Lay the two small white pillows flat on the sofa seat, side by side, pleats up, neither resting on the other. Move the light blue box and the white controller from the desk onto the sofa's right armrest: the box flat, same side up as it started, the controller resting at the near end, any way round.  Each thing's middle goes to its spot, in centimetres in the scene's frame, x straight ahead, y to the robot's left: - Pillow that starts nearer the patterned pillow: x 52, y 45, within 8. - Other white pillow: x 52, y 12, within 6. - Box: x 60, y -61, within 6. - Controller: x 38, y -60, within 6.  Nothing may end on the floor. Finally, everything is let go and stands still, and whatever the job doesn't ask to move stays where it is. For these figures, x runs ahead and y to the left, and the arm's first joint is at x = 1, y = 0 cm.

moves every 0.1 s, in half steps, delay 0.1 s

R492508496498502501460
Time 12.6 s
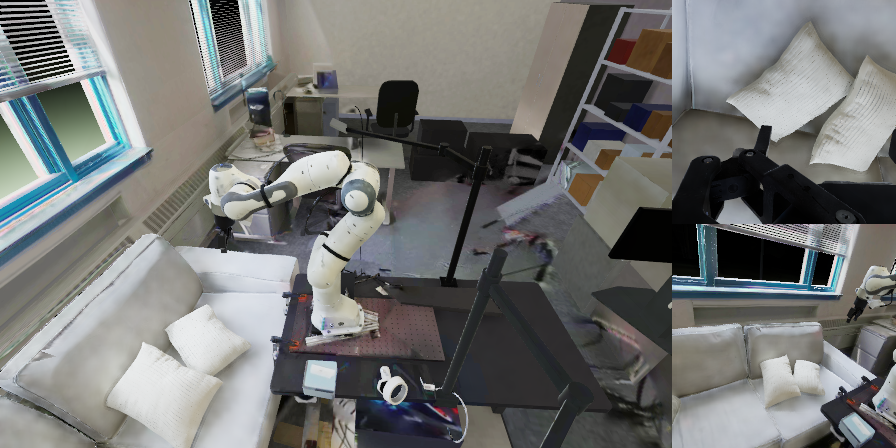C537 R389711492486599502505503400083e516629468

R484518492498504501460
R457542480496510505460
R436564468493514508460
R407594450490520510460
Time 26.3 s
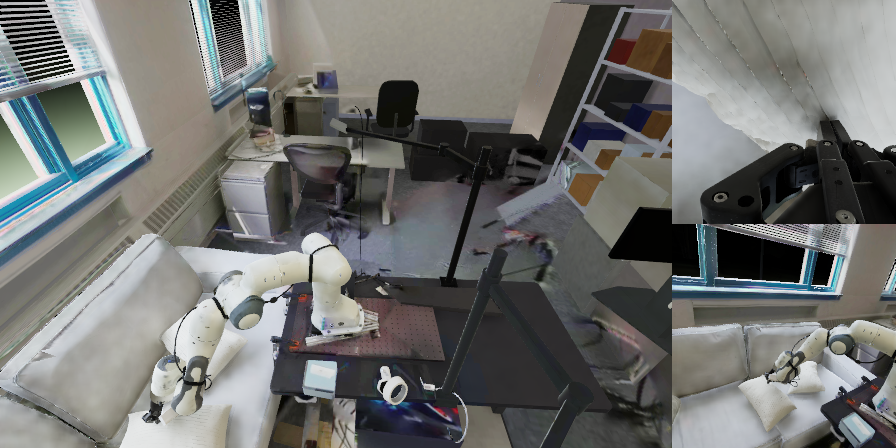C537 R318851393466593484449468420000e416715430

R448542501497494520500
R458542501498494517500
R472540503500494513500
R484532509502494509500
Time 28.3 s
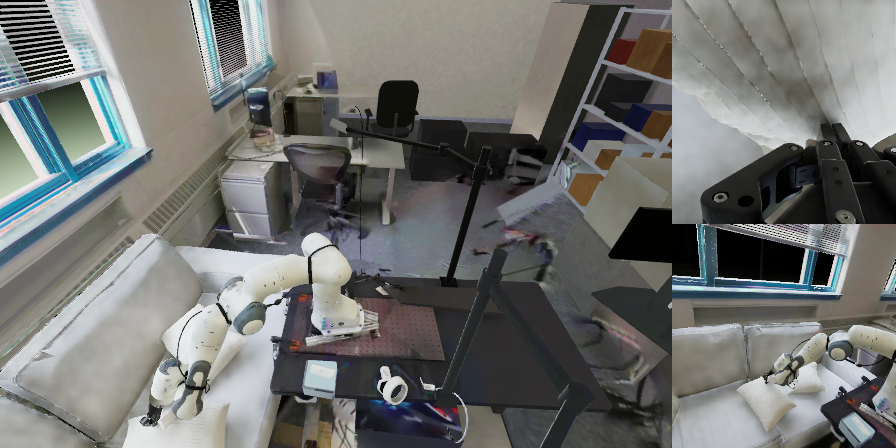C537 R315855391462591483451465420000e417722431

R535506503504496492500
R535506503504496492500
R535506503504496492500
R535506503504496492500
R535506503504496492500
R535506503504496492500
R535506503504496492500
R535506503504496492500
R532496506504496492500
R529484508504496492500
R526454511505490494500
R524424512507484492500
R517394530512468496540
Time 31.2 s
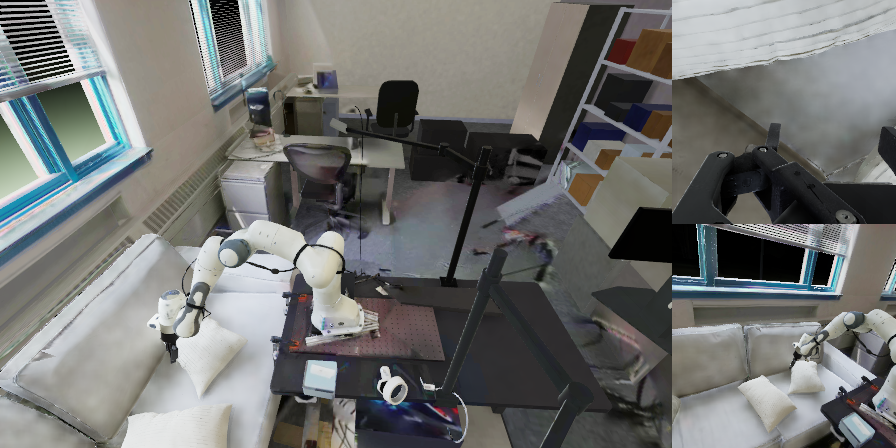C537 R310841456481596482561498421071e406703484

R474520489504476512500
R470502487503482510500
R467486493503486510500
R466474495503490510500
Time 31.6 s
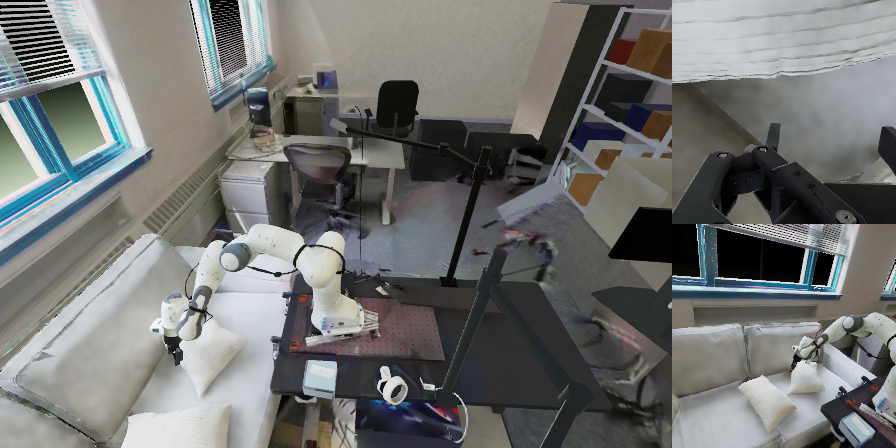C537 R311848456482597481567499426071e407709485

R468470497503490510500
R472470496503490510500
R474470495503490510500
R479474496502492509500
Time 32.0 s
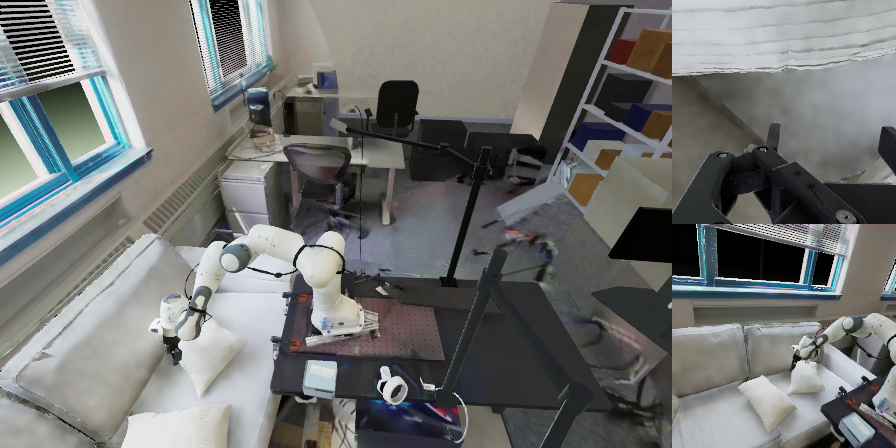C537 R309847456480596482569500428071e407710484

R486480498502496506500
R494486502
R498490501
R501494502
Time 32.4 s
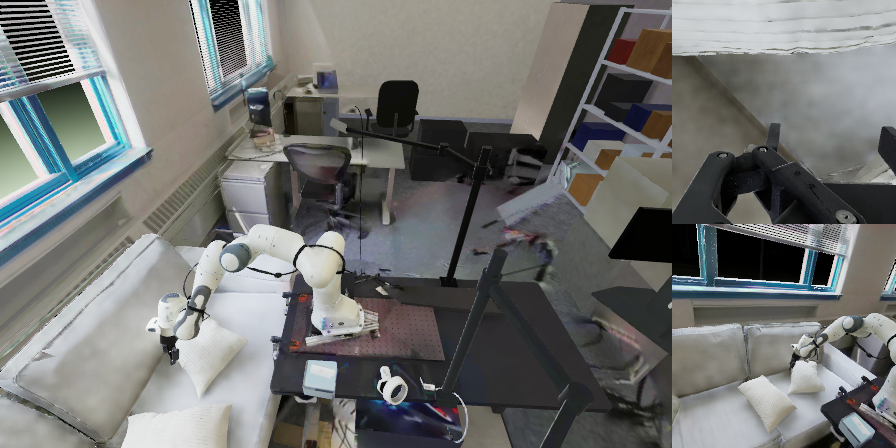C537 R307845456478596482571503429071e407709484

R506498501
R507500500
R508500501
R507500502
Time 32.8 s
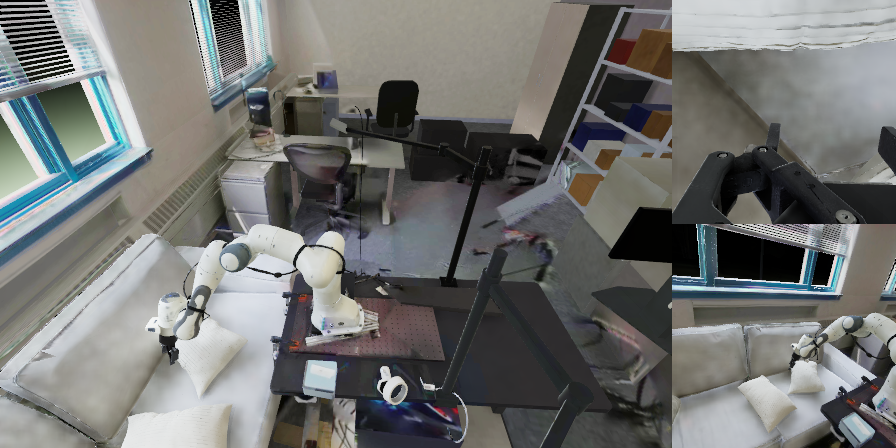C537 R307845455477596482571503429071e407709484

R504498505
R502498506
R500500503
R500500500
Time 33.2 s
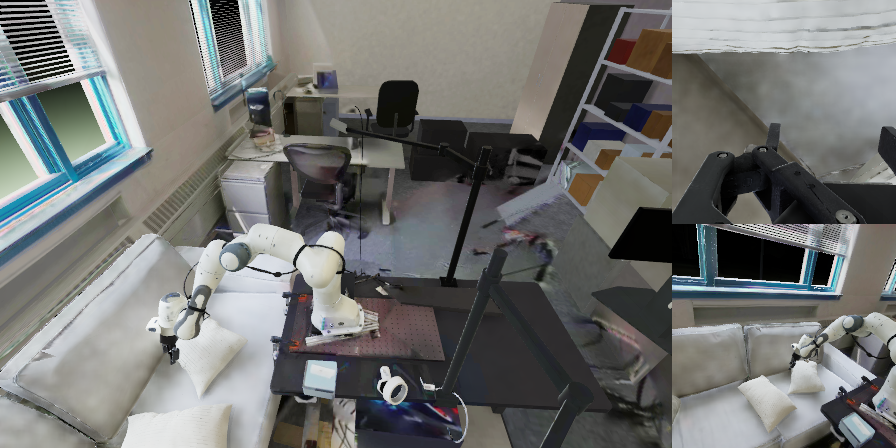C537 R307844456478596482571503430071e407708484

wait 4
R499514498
R500528497
R502564496499498498500
R502596493500496500500
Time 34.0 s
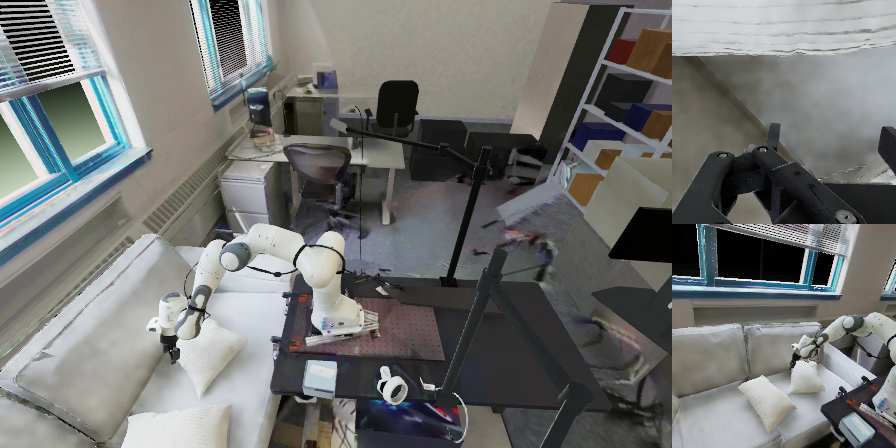C537 R308845456478596482571503430071e407710484

R498622494500494500500
R492638493503492500500
R500620513504494499500
R507598530506496498500
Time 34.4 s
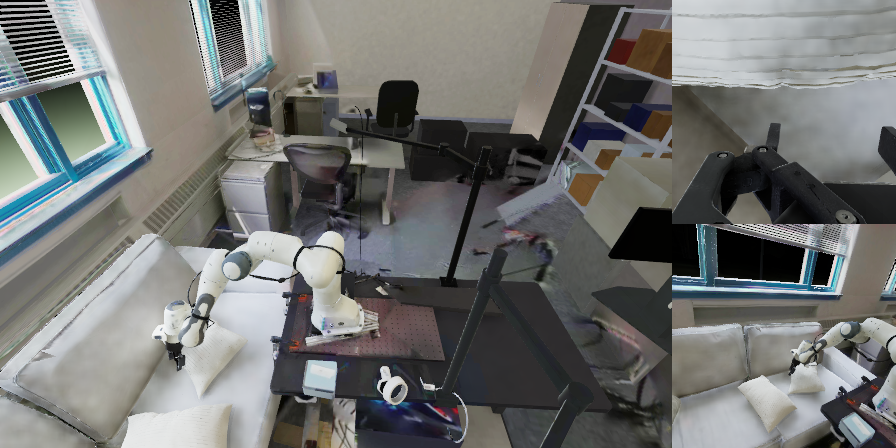C537 R311859455480596482572502431071e408720483

R495564556501518502500
R479536576498538507500
R461520585494558512500
R458518587491568514500e516546491
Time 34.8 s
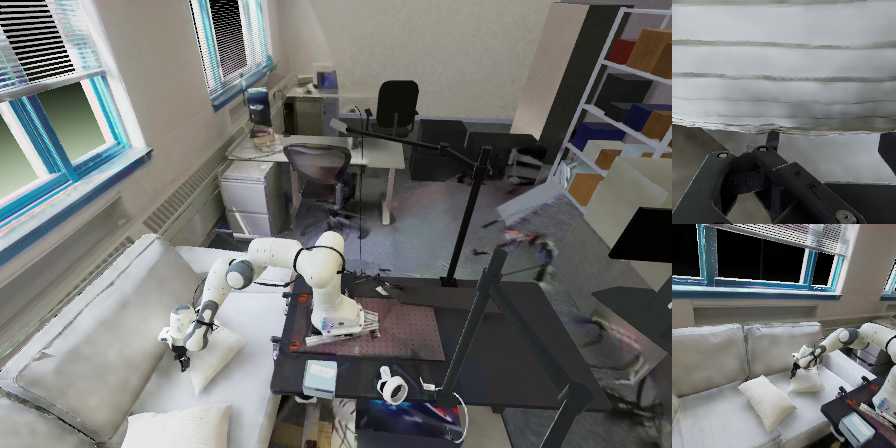C537 R311867462477596485566504425071e410729482

R462522586488574514500
R467526583490576513500
R479524581491578512500
R487524580492578509500
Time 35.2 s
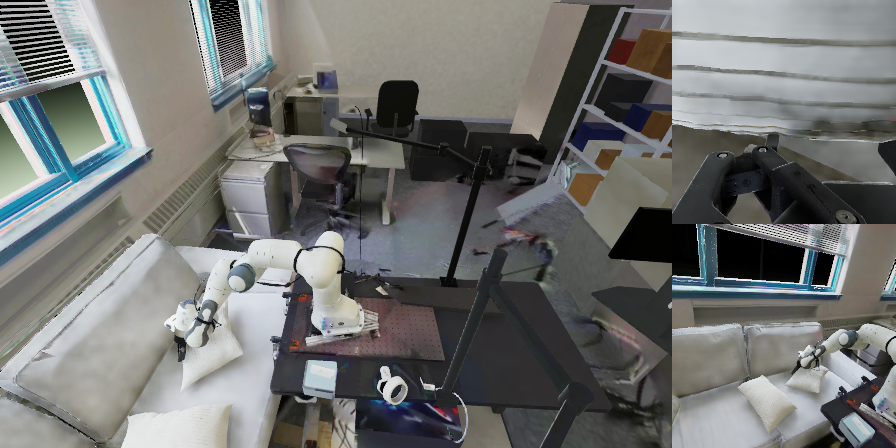C537 R305866476466594491534503406071e410731482

R496520578490578507500
R499518578490578507500
R512524576492578503500
R524530572492576499500
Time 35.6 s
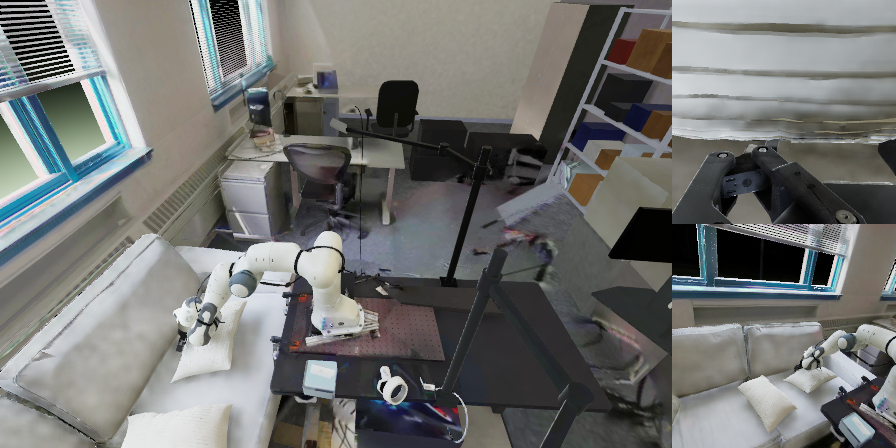C537 R304866490461592503494501400071e410732479

R535538563492576496500
R545542556491576492500
R565540539488576487500
R580536523484574482500
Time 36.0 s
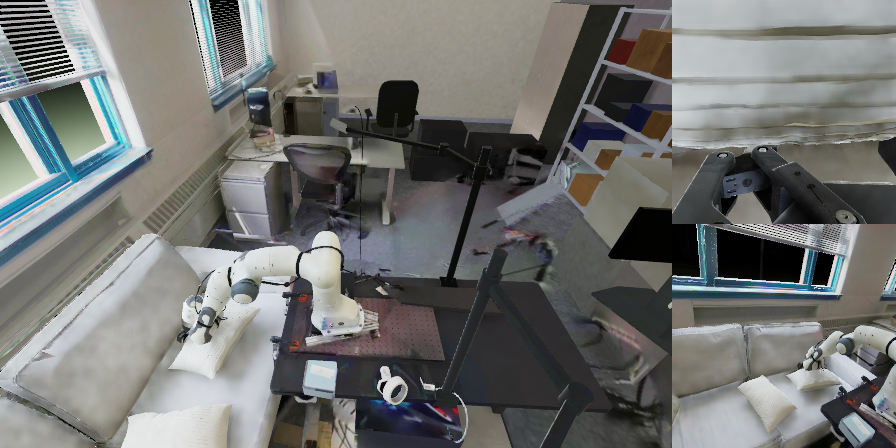C537 R307867503465592515456498410071e410732474

R594530509479574478500
R608524501478574474500
R616514478474570472500
R622508456472568473500
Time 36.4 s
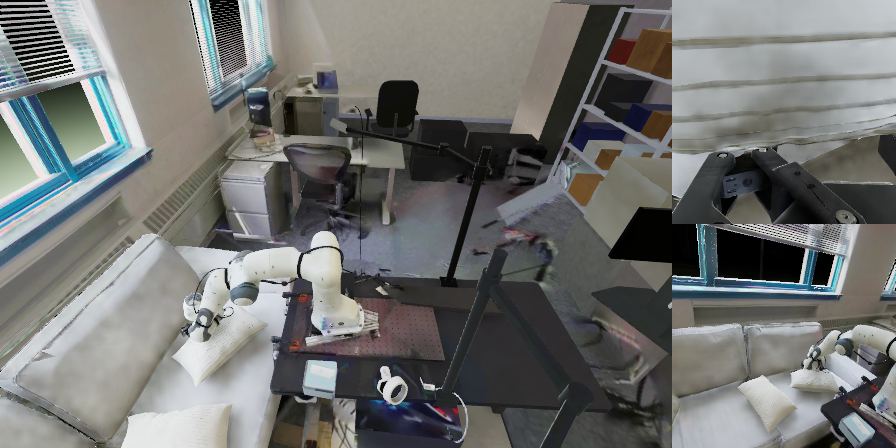C537 R315867509475595520427495432071e409729470

R616504438473558478500
R610500427474552479500
R593502430478538481500
R577506432480528483500
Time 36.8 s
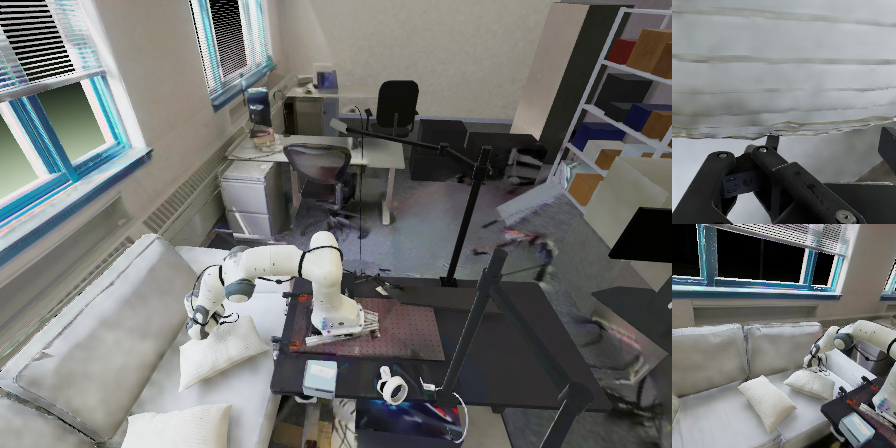C537 R326865507486598517410494457071e407720466

R558510441482516486500
R545516451484510489500
R537520457487506490500
R534522459487502490500
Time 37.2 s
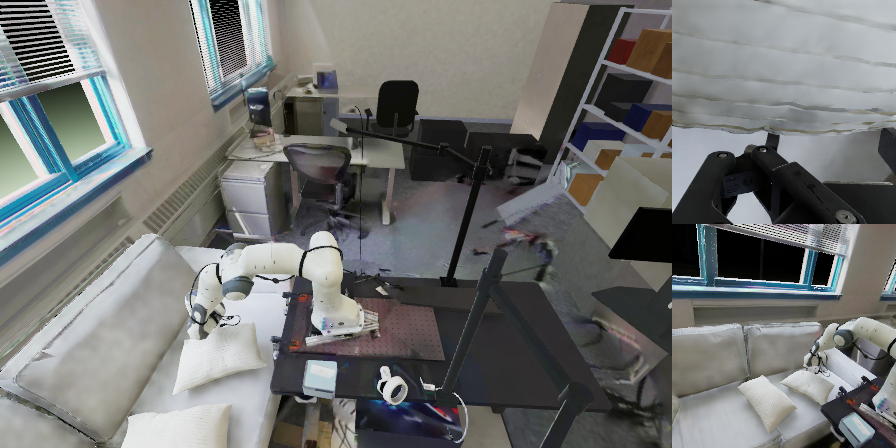C537 R330864504489598515407495465071e406715464

R530524460488502491500e499496508
R529524458488502491500
R525522464490500493500
R518516477492500493500
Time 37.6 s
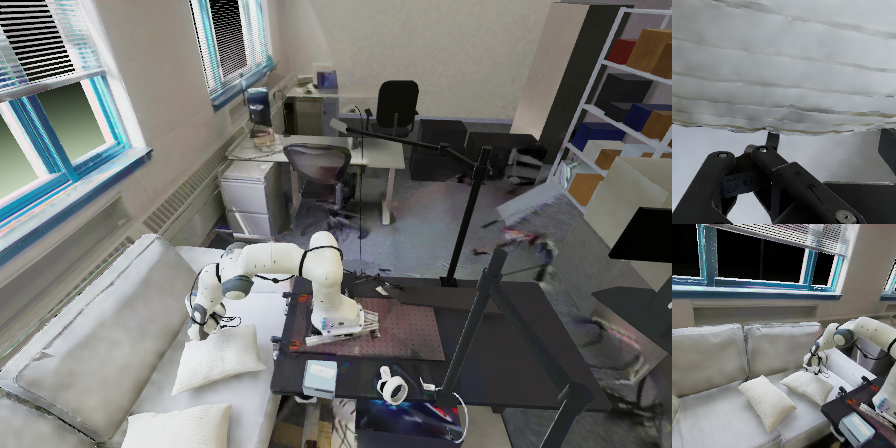C537 R333865501492599513406496466071e406714464

R508508491
R503504500
R501502502
hold
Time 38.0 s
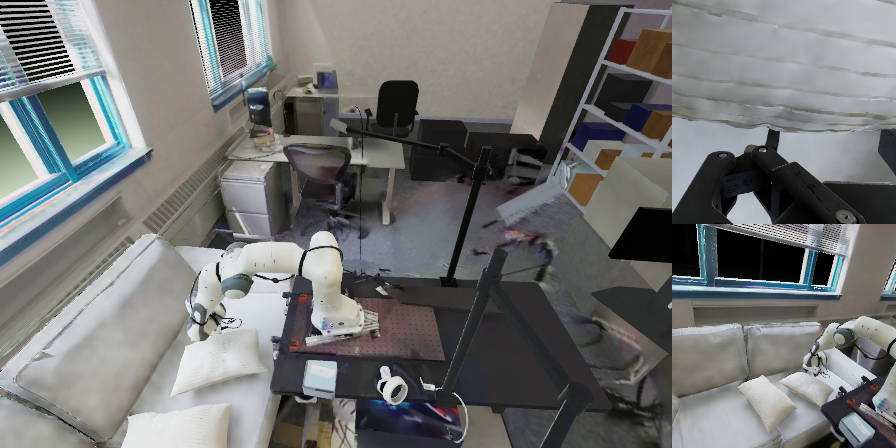C537 R334866499494599510406498466071e406714465

hold
hold
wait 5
R501502494500504500500
R506502488498508501500
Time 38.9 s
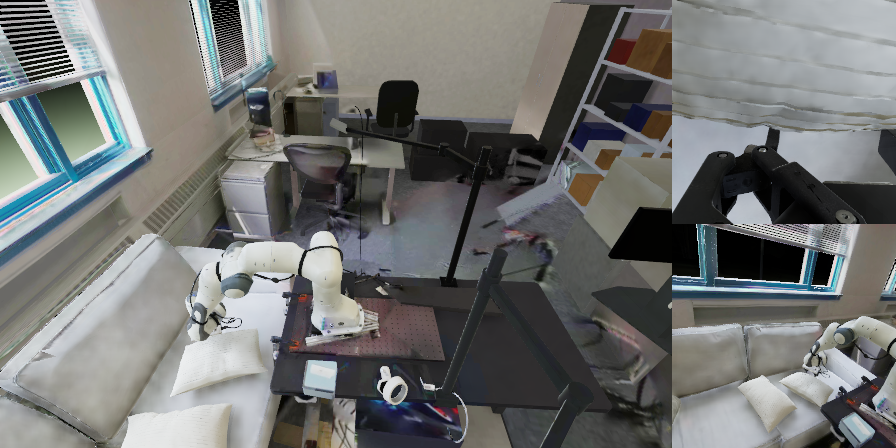C537 R334866499494599510406498466071e406714465

R516500471494516499500
R525500454493524498500
R532498443490528497500
R536496438490528497500
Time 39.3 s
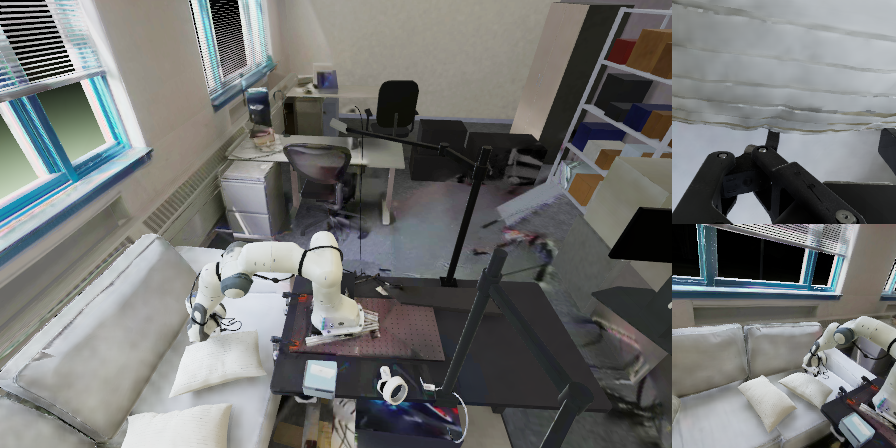C537 R336867497495600508404497474071e406714465

R533494447492522499500
R525490461494518499500
R516486481497512500500
R505484494498508501500
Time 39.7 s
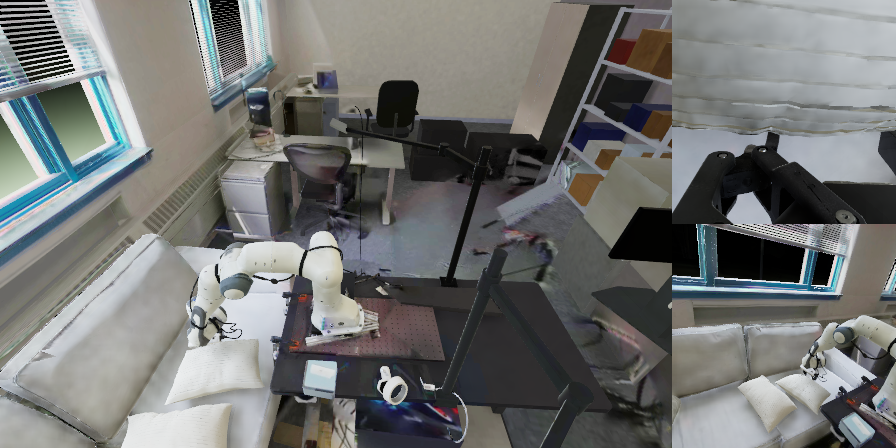C537 R340868489498600505401498484071e406712462

R502484499
R499484498
R499484498
R499484498
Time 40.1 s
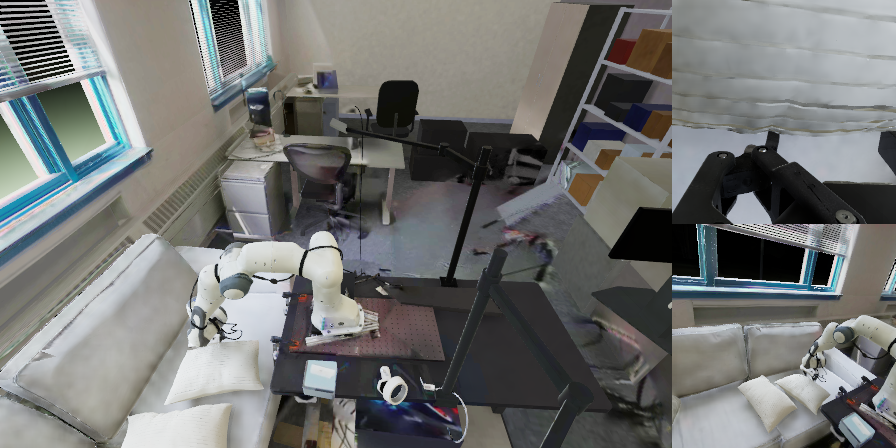C537 R341868489498600504401499485071e406712462

R497486500
R498488501
R500492503
R499496506
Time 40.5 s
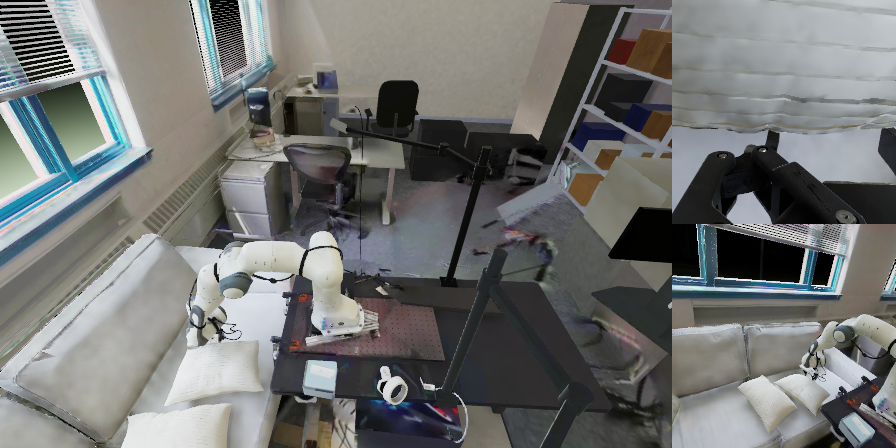C537 R341866488498600503401498488071e406710461

R499500506
R498502507
R498502507
R498502507
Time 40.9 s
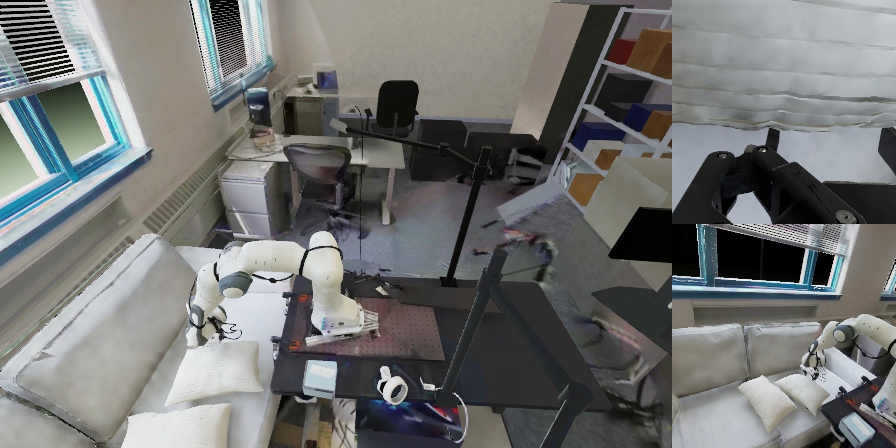C537 R341866488498600503401498487071e406709461

R496502505
R497502502
R498504501
R498504501
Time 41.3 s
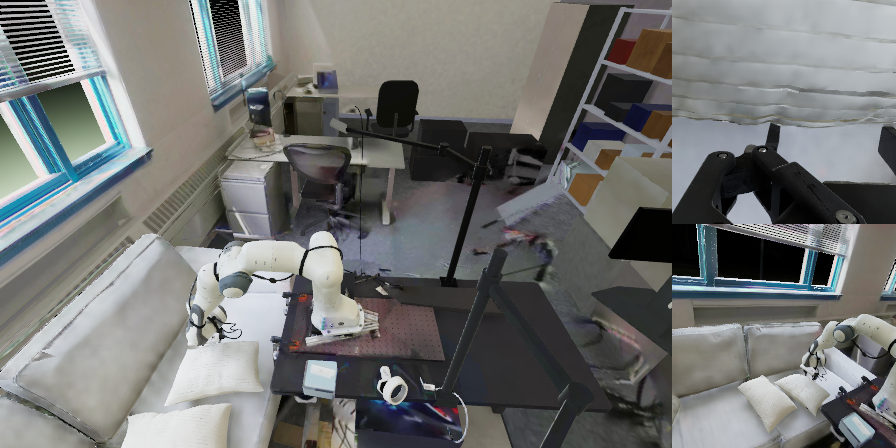C537 R341866489498600504401498487071e406709461

R498504501
R497490502
R498476504
R499438508
R498400511
R507354502499498498500
R517322492499498496500
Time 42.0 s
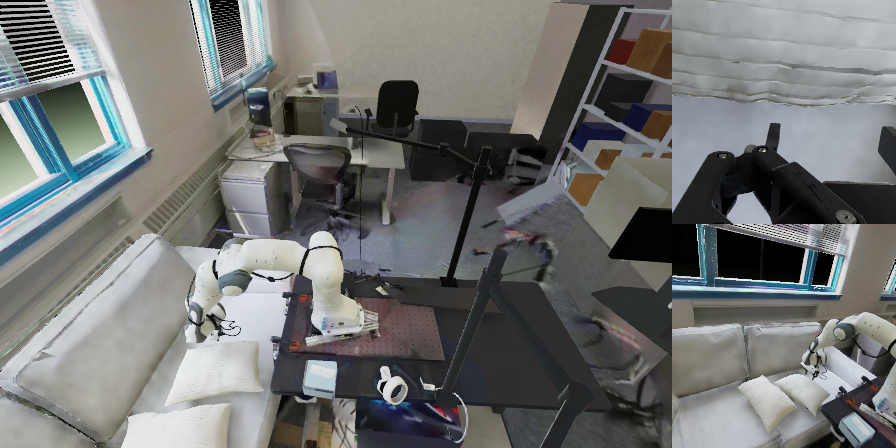C537 R339859491496600505401497486071e406704460

R544314452500492487471
R569316415500486480471
R592336376502480473473
R607354356504476469483
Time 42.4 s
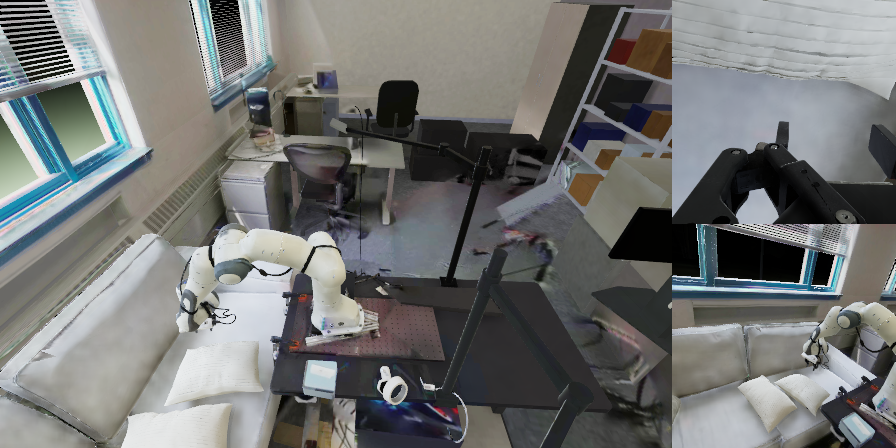C537 R339835486498600507402499481055e410683453

R615368350509476468491
R615374353509478468500
R610376360510478470500
R604374366510478470500
